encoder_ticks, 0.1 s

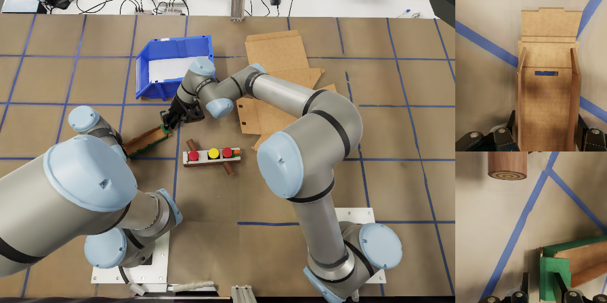R joints 124 -45 82 -130 -55 184, 436 271 35, -30 49 -81, -42 70 58, 27. L joints -55 -90 -147 -32 90 -87, 333 445 12, 0 0 -100, 85 53 0, 56. Camera 28 52 959, 31 -1 -95, 0 -100 1
3458,1535,2982,573,1420,4141,27,1423,1020,376,1685,3074,1062,56

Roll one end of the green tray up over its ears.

3466,1538,2976,570,1419,4151,27,1423,1020,376,1685,3074,1062,56
